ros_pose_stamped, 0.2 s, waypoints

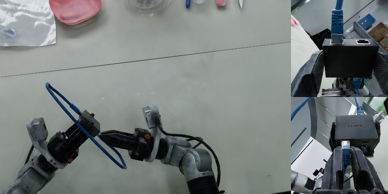R 292 1 127, 19 93 32, 59 15 -79, 10. L 323 31 138, 55 -76 36, -63 -9 77, 56. Camera 79 -61 758, 43 -4 -90, -8 -100 1
right_pose: {position: {x: 0.2924, y: 0.0013, z: 0.1275}, orientation: {x: -0.573, y: -0.108, z: -0.310, w: 0.751}}
right_gripper: {position: 0.0100}
left_pose: {position: {x: 0.3226, y: 0.0310, z: 0.1380}, orientation: {x: 0.567, y: 0.006, z: 0.473, w: 0.674}}
left_gripper: {position: 0.0559}

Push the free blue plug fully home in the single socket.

right_pose: {position: {x: 0.2922, y: -0.0005, z: 0.1278}, orientation: {x: -0.578, y: -0.110, z: -0.313, w: 0.746}}
right_gripper: {position: 0.0000}
left_pose: {position: {x: 0.3225, y: 0.0310, z: 0.1375}, orientation: {x: 0.567, y: 0.005, z: 0.472, w: 0.675}}
left_gripper: {position: 0.0475}
